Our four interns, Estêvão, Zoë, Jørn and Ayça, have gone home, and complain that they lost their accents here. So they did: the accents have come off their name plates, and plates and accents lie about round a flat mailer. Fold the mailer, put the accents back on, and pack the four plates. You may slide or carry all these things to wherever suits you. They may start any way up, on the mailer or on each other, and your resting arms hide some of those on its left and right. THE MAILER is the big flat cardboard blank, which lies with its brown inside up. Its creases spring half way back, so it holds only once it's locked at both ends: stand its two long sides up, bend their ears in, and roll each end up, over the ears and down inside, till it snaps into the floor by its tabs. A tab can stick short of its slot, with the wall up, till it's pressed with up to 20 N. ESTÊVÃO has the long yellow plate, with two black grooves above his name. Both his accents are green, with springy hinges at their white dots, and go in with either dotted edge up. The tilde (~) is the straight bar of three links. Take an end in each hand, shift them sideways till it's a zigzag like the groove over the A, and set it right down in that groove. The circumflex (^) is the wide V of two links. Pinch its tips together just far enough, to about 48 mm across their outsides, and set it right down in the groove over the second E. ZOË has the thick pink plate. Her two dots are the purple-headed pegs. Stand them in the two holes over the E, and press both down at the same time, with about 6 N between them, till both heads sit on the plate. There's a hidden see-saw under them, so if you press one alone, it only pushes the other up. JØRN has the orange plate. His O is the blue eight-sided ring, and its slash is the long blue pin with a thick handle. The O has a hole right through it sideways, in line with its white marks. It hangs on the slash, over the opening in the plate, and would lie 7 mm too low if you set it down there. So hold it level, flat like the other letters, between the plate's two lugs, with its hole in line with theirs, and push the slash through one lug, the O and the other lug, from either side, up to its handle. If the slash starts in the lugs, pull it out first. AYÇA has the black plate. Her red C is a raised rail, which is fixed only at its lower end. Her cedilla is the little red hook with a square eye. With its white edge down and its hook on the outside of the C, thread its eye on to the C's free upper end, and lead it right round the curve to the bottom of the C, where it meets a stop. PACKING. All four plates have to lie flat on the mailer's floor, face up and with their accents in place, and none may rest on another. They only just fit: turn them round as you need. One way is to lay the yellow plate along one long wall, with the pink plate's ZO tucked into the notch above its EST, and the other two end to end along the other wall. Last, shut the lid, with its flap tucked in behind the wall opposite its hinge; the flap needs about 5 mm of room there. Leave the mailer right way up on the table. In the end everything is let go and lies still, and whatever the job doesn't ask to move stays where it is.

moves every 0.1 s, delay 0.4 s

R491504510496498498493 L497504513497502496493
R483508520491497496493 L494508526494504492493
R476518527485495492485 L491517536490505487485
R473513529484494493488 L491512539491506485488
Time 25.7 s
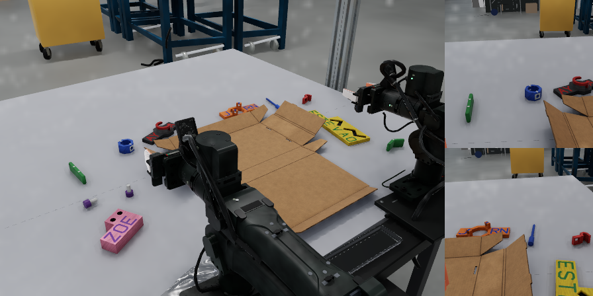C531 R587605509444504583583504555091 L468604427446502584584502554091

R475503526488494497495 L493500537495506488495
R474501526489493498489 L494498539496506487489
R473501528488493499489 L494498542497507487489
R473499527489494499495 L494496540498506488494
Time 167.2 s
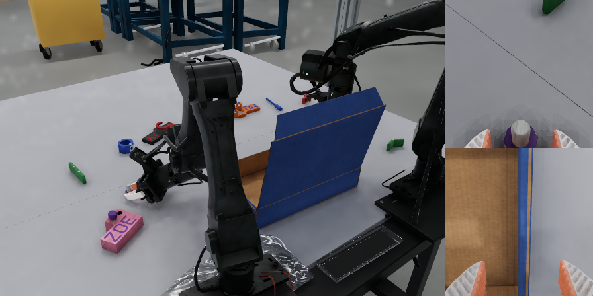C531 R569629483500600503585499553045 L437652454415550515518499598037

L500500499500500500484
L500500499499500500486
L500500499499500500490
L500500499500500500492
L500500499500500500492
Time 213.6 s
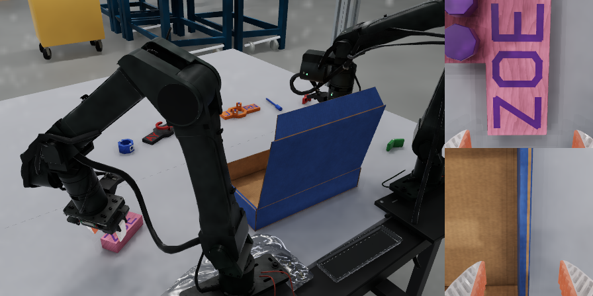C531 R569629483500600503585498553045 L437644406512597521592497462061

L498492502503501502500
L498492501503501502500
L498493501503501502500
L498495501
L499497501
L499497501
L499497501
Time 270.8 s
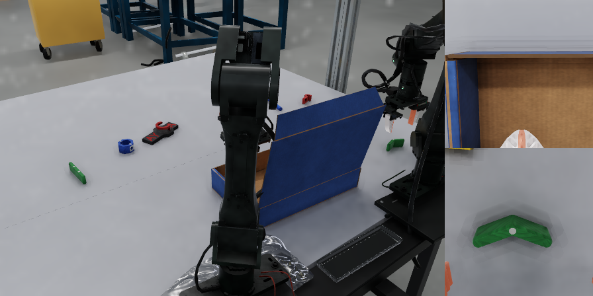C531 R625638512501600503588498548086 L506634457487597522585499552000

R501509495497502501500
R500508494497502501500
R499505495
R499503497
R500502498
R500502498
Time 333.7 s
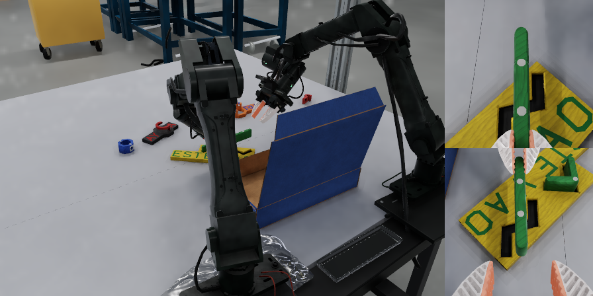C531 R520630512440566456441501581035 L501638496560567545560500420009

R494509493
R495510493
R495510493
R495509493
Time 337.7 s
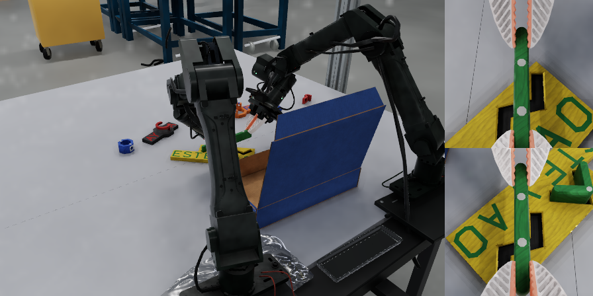C531 R514637507440567456441500580009 L501638496560567545560500420009

R502505497 L496504505
R502506494 L497505507
R502503494 L498502510
R500501494 L499500513
R499499494 L499498514
R498498494 L499497515
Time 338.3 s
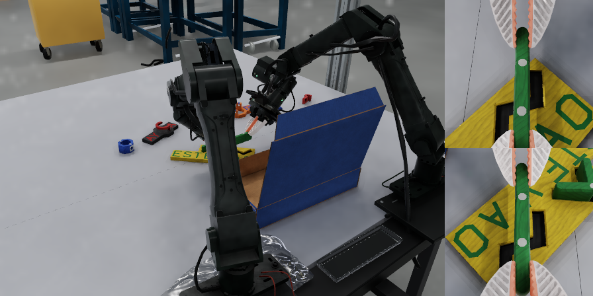C531 R514639506440567456441501581009 L501640496560567543559499419009

R497497494 L499496515
R496497493 L500496516
R495496494 L501495515
R495496495 L503495514
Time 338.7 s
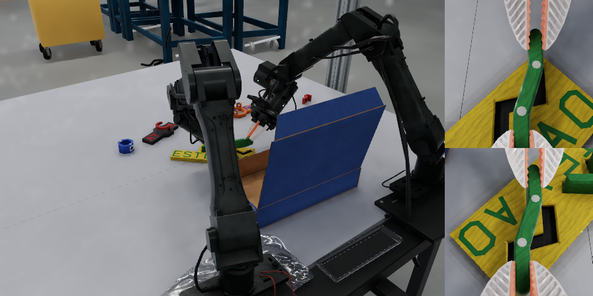C531 R515643504440566455442502581009 L501643497560567542559498419009

R496495497 L503494513
R497495499 L504494511
R499494501 L503493510
R500493503 L502492509
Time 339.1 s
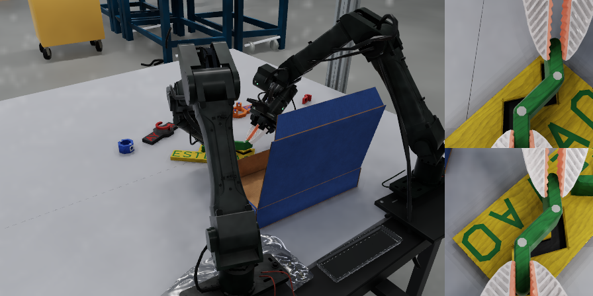C531 R514644503440566455441502581009 L500644498560568543560498420009

R500493503 L502492509
R500493503 L502492510
R499493503 L502492510
R500493503 L502492510
R499493503 L502492509
R499493503 L502492509
R499493503 L501492508
R500493503 L501492507
R500493503 L501492507
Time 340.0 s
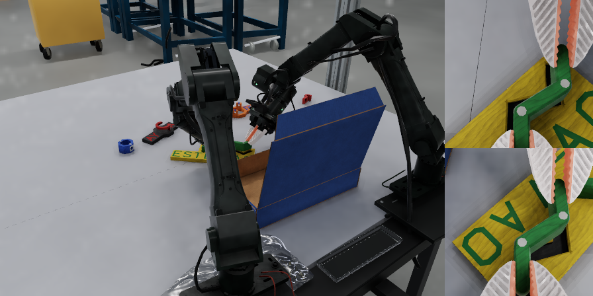C531 R514644502440566455441502581009 L500644499560568543560498420009

R500493502 L501492507
R499493502 L501492507
R500493502 L501492507
R500494502 L501493506
R500494502 L501493506
R500494502 L501493505
R500495502 L501494505
R500495502 L501494505
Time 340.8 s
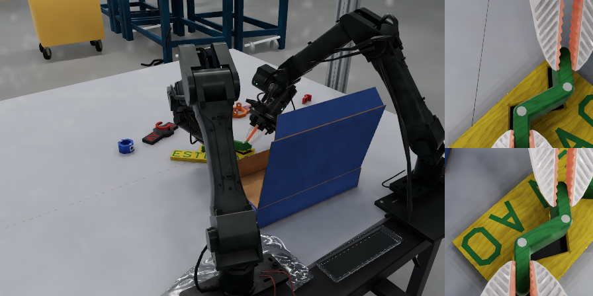C531 R514644502440567455441501581009 L500644500560567544560499420009

R500495502 L501494505
R500495502 L501494505
R500495502 L501494505
R500495501 L501494504
R500496501 L500495504
R500497500 L500496503
R500498500 L500496502
R500498500 L500497502
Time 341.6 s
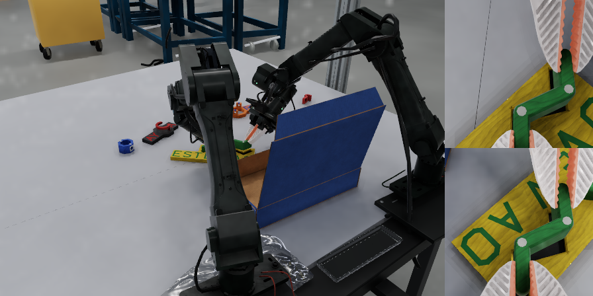C531 R513643502440567456441501581009 L500644500559567544560499420009

R500498500 L500497502
R500498500 L500497502
R500498500 L500497502
R500498500 L500497502
R500498499 L500497502
L500498501
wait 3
R500502499 L501501500
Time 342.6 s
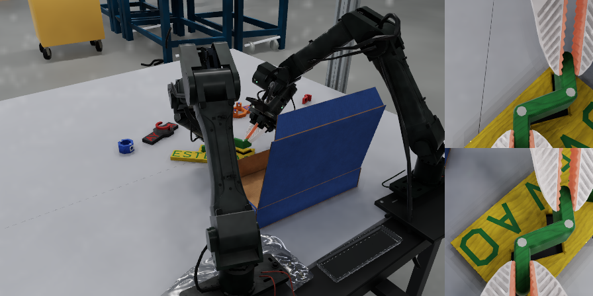C531 R513642503440567457441500581009 L500643501559567544560500420009

R500504499 L502503500
R501506499 L502506500
R502508499 L502508500
R502507499 L502508499
R501506498 L501506498
R501505498 L501506497
R501505498 L501505497
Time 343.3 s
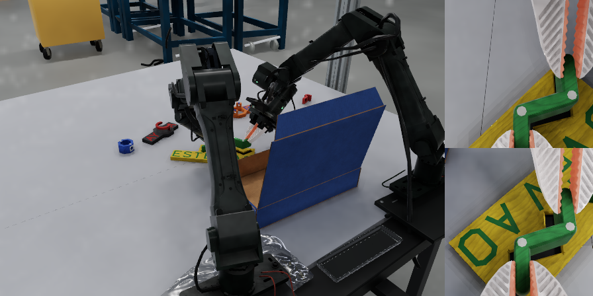C531 R513643503439567457441498581009 L501643502559567545560501420009

R501505498 L501506497
R501505498 L500506497
R501505498 L500506497
R501505498 L500506497
R501505498 L500506497
R501505498 L500505497
R501505498 L500505497
R501505498 L501505496
R500504498 L501505497
R500503498 L500504497
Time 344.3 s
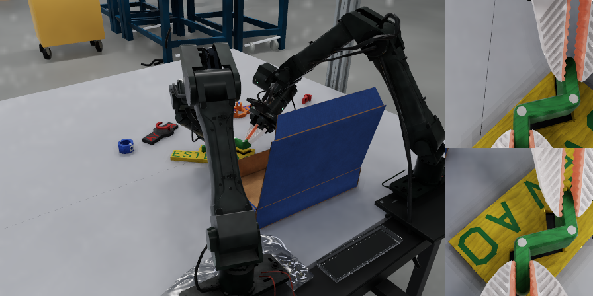C531 R513643503439567457441498581009 L501643502559567545560501420009

L500503497
L500502497
L500502497
L500502497
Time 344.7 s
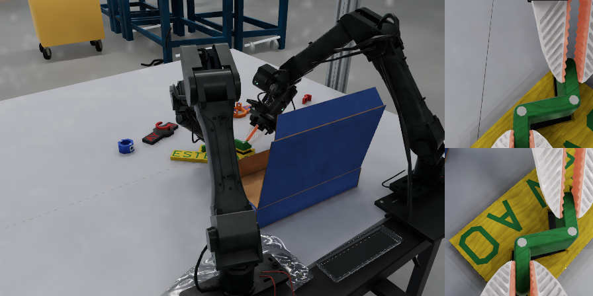C531 R514644502439567456441499581009 L501644502559567544559501420009

L500502497
L500502497
L501501497
L501500498
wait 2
R500501501 L499502499
R500504501 L497505499
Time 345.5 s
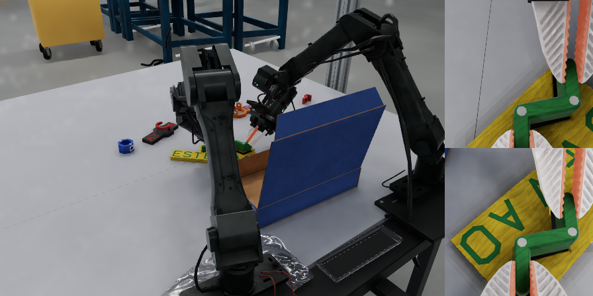C531 R514645502440566456441500581009 L501645502559567544560500420009

R500504500 L498505499
R500507500 L497507498
R500508501 L497508498
R501507501 L497507498
R501505501 L497505498
R500503501 L497503499
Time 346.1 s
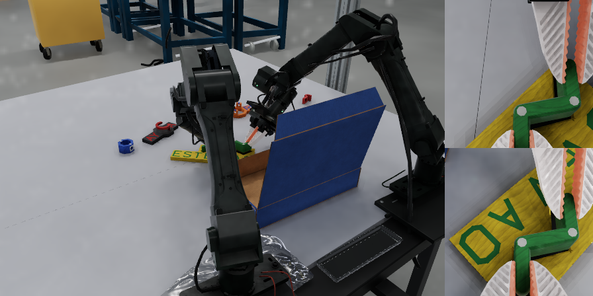C531 R514645502439566456441499581009 L501646502559567544560500420009

R500502502 L497502499
R500502502 L497502499
R500501502 L497501499
R500501502 L497502499
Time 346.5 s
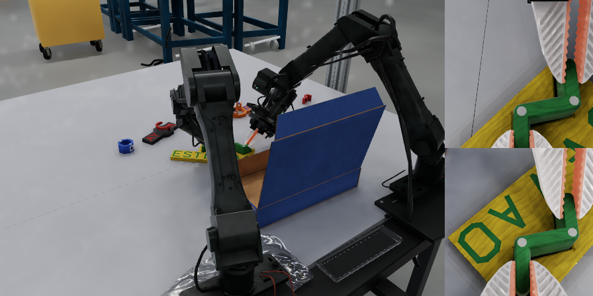C531 R514647502439566455441500580009 L501647501560567544560500420009

R500501502 L497501499
R500501502 L497501499
R500501502 L497502499
R500501502 L497502499
R500501502 L497502499
R500501502 L497501499
L498501499
R500500501 L498500499
R501501501 L498501499
R501503501 L498503498499500500500
R503507501500501498500 L498508496498499501500
R505511501500501496500 L497512494496499501500
R507515501500501495500 L497516493495499502500
R508517502501502494500 L497519492494498503500
R509517502502502493500 L496518492494498504500
R510519502502502492500 L495521491493498504500
R511520502502502492500 L495522490493498504500
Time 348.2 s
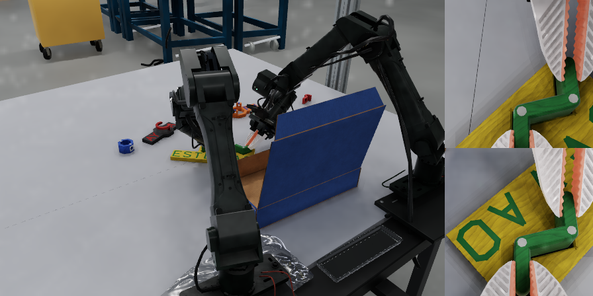C531 R514648502440566455440501580009 L501648501560567544560499420009

R511520502502502492500 L495523490493498504500
R511520502502502492500 L495522490493498504500
R511520502502502492500 L495522490493498504500
R509518502502502493500 L495520492494498504500
R508515502502501494500 L496517493495498503500
R504509502501501497500 L497511496497499502500
R501503502501500500500 L498504499499499501500
R500501502 L499502501500500501500
R499499502501500501500 L499500502501500501500
R499500502
R499500502
R499500502
R499500502
R499500502
R499500502
R499500502
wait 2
R500500500 L501500500
R499500498 L502500500
R500500498500499500526 L502500499500501500525
R500500498500499499525 L502500499499501500525
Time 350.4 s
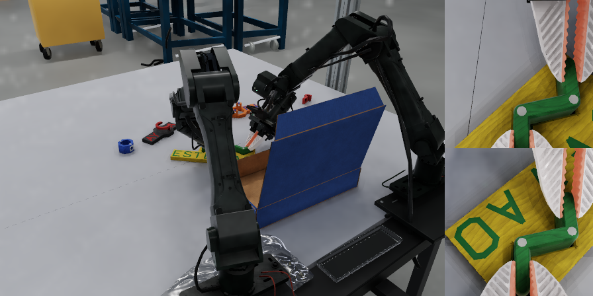C531 R514648502440566455440501580009 L501649501560567544559499420009

R499497498500499500514 L503501498499501500514
R498495500 L502501498
R498495500 L502501498
R498495501 L502501498
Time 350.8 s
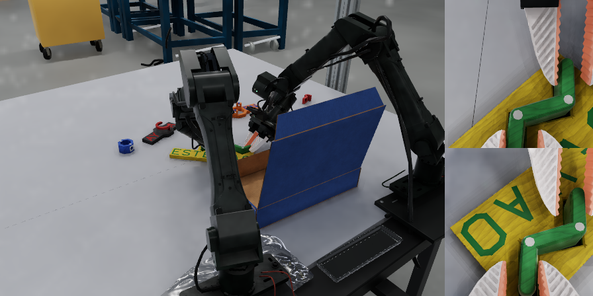C531 R514650501440565454440502580033 L501648502560566545559500419033

R498495501 L502501498
R498495501 L502501498
R494482506503500503500 L498488503501500501500
R491469511505501505500 L494474507504499501500
R492463513506501506500 L492467507505499501500
R494457513505500506500 L491463504505499501500
R496451514505500507500 L490458502505499501500
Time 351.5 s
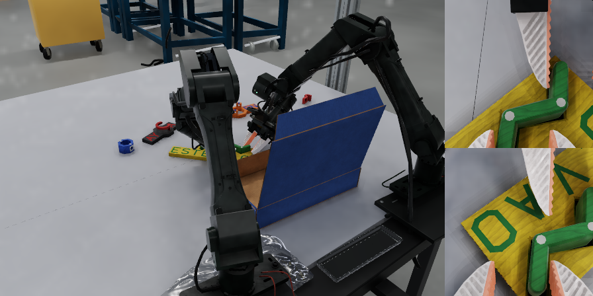C531 R514650501440565454440502580034 L501648501561566544559500419033

R494445515507500509500 L488454503506499502500
R493444514507500511500 L489455503507500502500
R493446513507499511500 L490458503507500502500
R494458510505499509500 L494471501505500501500
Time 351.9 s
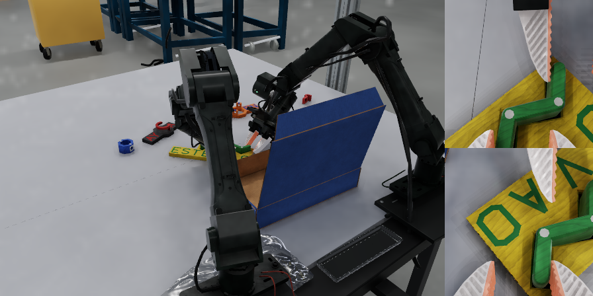C531 R516649501443567453441506580034 L501646501561567543559498419033

R494467507504499508500 L496479501503500501500
R494472505503499507500 L498485500
R495475504503500506500 L498487500502499500500
R495477503502500506500 L498490500501499500500
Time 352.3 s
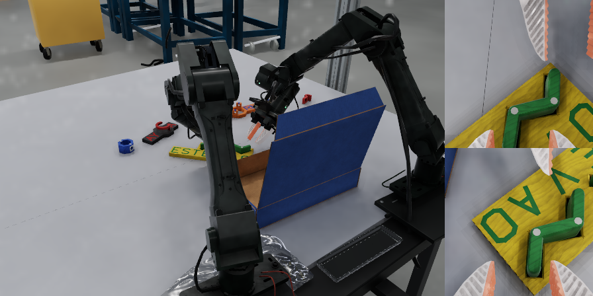C531 R517643503442568454441504581034 L499640500560567544559500419033

R496479503502500505500 L499492498
R497481502501500505500 L499494498500500500500
R497481502502500505500 L499494497
R497481502502500505500 L499494497
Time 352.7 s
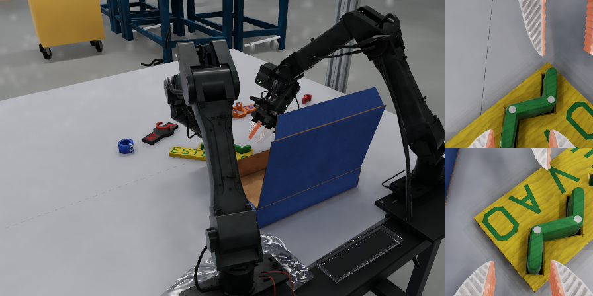C531 R517643503443568454441504580034 L499640500560567544559500419033

R497480502502500505500 L499493498
R496479503502500506500 L499493498
R496479503502500506500 L499494498
R496479503502500506500 L499493498
R495479503502500506500 L499493498
R495478504502500506500 L499493498
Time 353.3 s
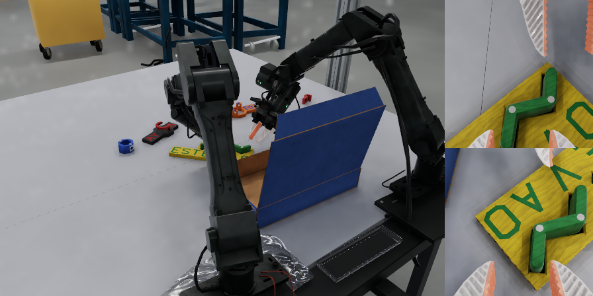C531 R518643503443568454441505580034 L499640500561567543559499419033

R495479503502500505500 L499493498
R495479503502500506500 L499493498
R495479503502500506500 L499493499
R496479503502500505500 L499493500
R496479502501500505500 L499493500
R500500500500500500500 L500500500500500500500
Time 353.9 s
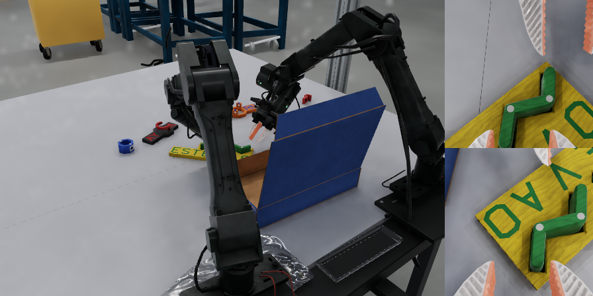C531 R518643503443568454441505580034 L499640499561567543559499419033

hold
hold
hold
L499498500
R499498500 L497495500501499500500
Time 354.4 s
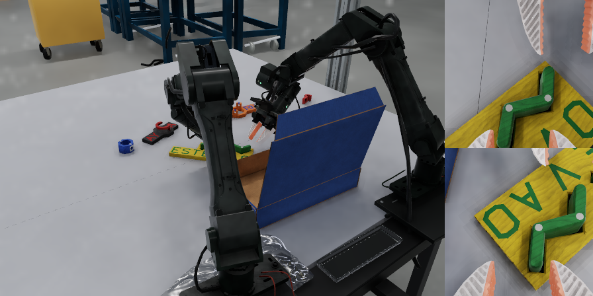C531 R518643503443568454441504580034 L499640499561567543559498419033

L496493501
L496493501
R499498500 L497493501
L497493501
L497493501
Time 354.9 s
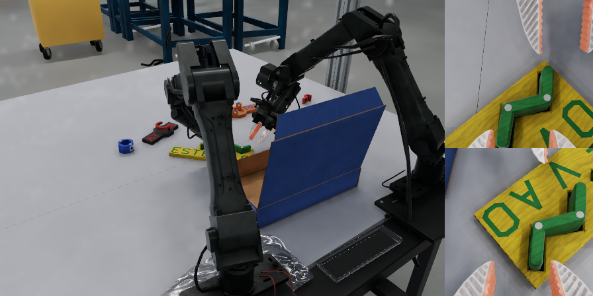C531 R518643503443568454441504580034 L499640499561567543559498419033

L498493501
L498493501
L498493501
L498493501
L498493501
L498493501
L498494501
L499496501
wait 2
R498494501501500502500
R496484502501500504500
R496478503502500505500
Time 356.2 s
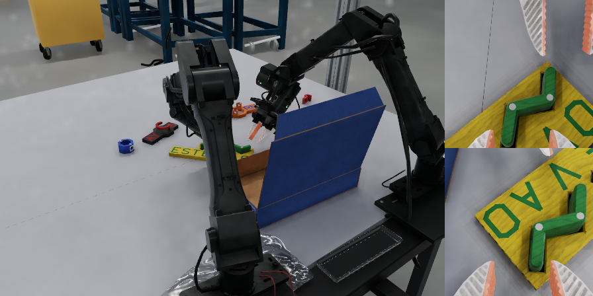C531 R518643503443568454441505580034 L498638499560567544559499419033

R496479503502500505500
R496480504503500505500
R495481504503500504500
R495481503503500504500
R495481504504500504500
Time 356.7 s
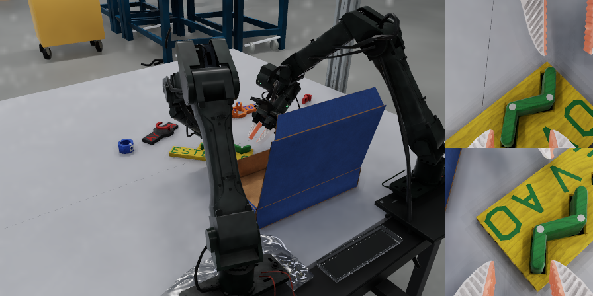C531 R518643503442567453441505580034 L498638499560567544559499419033

R496482503504500504500
R496482503504500504500
R496482503503500504500
R496483503503500504500
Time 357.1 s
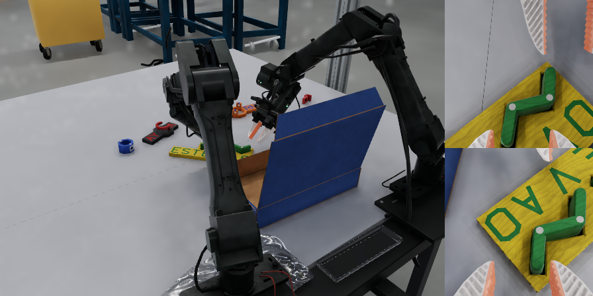C531 R518642503442566453441505580034 L498638499560567544559499419033

R496483503503500504500
R496483503504500504500
R496483504504500504500
R496483504504500504500
R496483503504500504500
R496483504504500504500
R496483503504500504500
R496483503504500504500
R496483503504500504500
R497479506504501503500 L499499500499498500500
R497474509504503501500 L499499500497496500500
R498478520503509496508 L497499500492492499500
R499486531503515492508 L495498500488488499500
R501494538503520488510 L492497502485484500506
R503499540502523486507 L490498503483482500506
R504502540501525485510 L490499503483481501505
R505505539500526485507 L490501503483480501500
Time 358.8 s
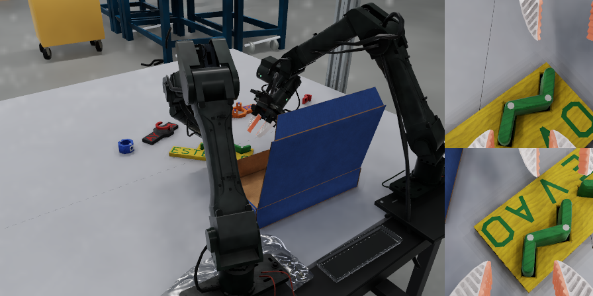C531 R517637506441567456443504582039 L498638499560568543563494422033

R506508539499527485510 L491504502483479501500
R506512539499528485507 L491505502483479501500
R506515539499528485509 L490506501482478501505
R507515539499529486506 L490507501483478501505
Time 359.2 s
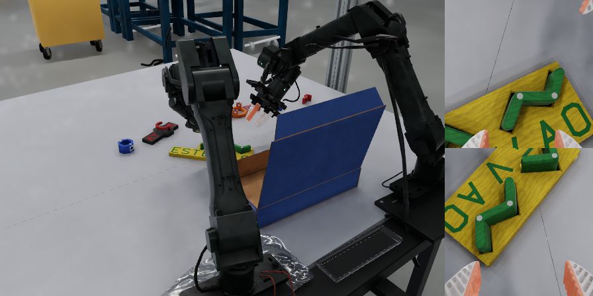C531 R517634519440575471464507593054 L495635499554574541576479438041

R507513539499529487509 L491511501483478501505
R508512540500530488507 L492514500482478501500
R507512540500530489510 L493515501482478502505
R508513540500530490507 L493519501482478502500
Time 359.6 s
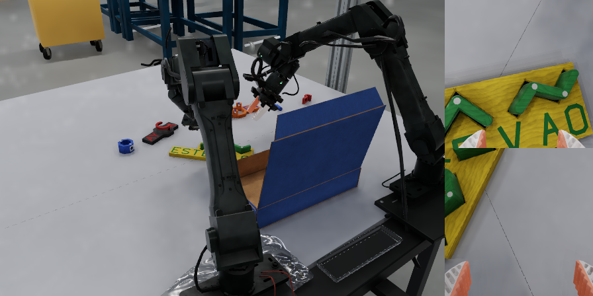C531 R517635529443581486489509599066 L491633500546580539587470460045

R508513540500531491508 L492525501482477502500
R508512540501531492505 L492529499481476502500
R508511540502531493500 L491529499481476502505
R508511540502531494500 L492527499482476503505
